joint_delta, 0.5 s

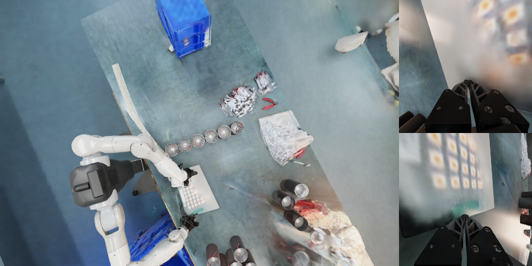R joints 72 -12 -122 -91 16 -11 4, 370 -503 56, 57 11 -81, 82 -11 56, 0. L joints -1 -106 37 -63 -61 46 -18, 448 -169 54, 32 -11 -94, -91 22 -34, 0. Camera 573 30 1333, 2 5 -100, 95 -32 0

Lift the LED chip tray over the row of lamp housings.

R495540524507471496507500 L524488500514505479514500
